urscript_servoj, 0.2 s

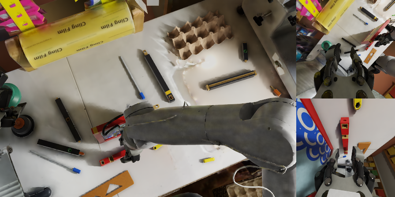R joints 53 -86 -52 -101 -155 24 -30, 365 7 54, 0 26 -97, -100 -1 0, 39. L joints 111 50 -122 -81 -42 -33 -46, 531 210 317, 42 -49 -76, -77 -64 0, 28. Camera 200 2 1063, 28 -12 -95, -39 -92 0
servoj([0.9171, -1.5004, -0.9057, -1.7624, -2.7009, 0.4262, -0.5190]) # right
rq_move(173) # right
servoj([1.9374, 0.8693, -2.1277, -1.4188, -0.7253, -0.5764, -0.8095]) # left
rq_move(196) # left

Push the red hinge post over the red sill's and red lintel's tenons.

servoj([0.9110, -1.5051, -0.9070, -1.7585, -2.7015, 0.4259, -0.5184]) # right
rq_move(171) # right
